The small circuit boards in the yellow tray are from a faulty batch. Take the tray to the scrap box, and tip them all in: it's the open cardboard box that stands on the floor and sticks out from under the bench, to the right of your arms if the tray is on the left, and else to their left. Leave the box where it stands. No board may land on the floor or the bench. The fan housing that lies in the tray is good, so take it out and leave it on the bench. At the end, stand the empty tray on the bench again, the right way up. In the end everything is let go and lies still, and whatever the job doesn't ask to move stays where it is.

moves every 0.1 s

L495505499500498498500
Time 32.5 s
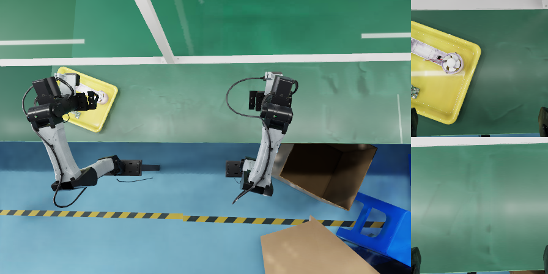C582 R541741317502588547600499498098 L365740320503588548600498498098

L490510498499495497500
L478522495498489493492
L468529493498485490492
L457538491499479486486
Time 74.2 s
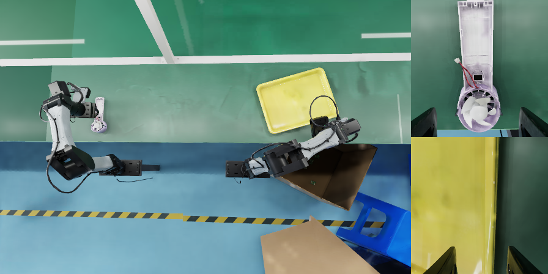C582 R600796299495591541524541412041 L347787314500600510600500498067

R486502494498500509500
R486502494498500509500
R486502494498500509500
R486502495498500508500
R486502495498500508500
R488502495499500508500
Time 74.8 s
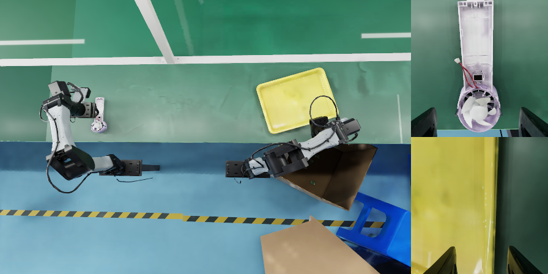C582 R599796299494591541524541412041 L347787314500600510600500498067

R488502495499500508500
R488502495499500507500
R489502495498500507500
R489502495498500507500
R489502495498500507500
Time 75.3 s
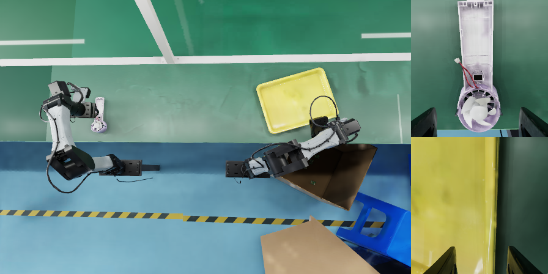C582 R599796299493591541523541412041 L347787314500600510600500498067

R489502495498500507500
R489503495498500507500
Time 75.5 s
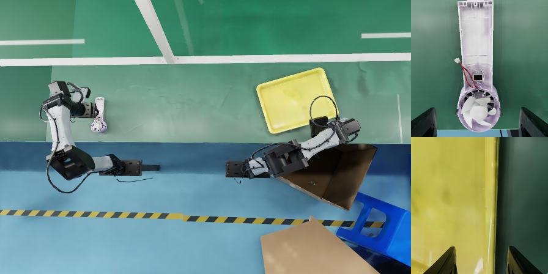C582 R599796299493591541523541412041 L347787314500600509600500498067

done
